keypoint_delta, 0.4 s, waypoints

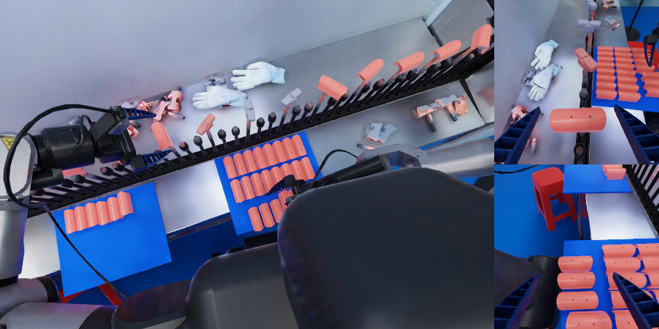R 86 730 38, -73 64 -24, -31 0 95, 101. L -223 588 222, 73 57 36, 44 0 -90, 102. Camera 843, 0 97 24, 100 0 0

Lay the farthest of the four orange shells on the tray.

R500500500502500496499500505 L501509500499499503502501494
